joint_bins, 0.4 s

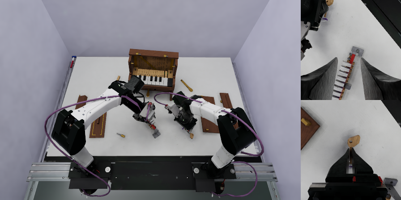R joints 31 95 55 -51 -1 -15, 202 -196 41, -3 -2 -100, -71 71 1, 4. L joints -38 95 77 -57 56 85, 203 4 176, -38 -75 -54, -81 55 -19, 36. Camera -159 19 971, 51 -1 -86, 1 -100 1

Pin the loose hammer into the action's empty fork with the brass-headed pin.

128 129 130 128 127 184 0 128 128 128 128 128 128 102
